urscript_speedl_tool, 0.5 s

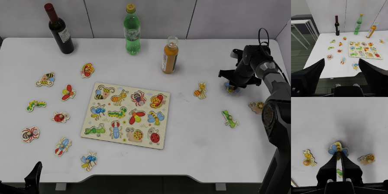R 343 811 439, 2 100 6, 96 0 -28, 11. L -308 609 105, 3 54 84, 100 2 -5, 99. Camera 847, 1 90 43, 100 -1 0

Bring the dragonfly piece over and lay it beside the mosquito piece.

speedl(in_tool([-0.005, -0.005, -0.029, 0.00, 0.00, -0.01]), a=5) # right
rq_move(255) # right
speedl(in_tool([0.000, 0.000, 0.000, 0.00, 0.00, 0.00]), a=5) # left
rq_move(0) # left
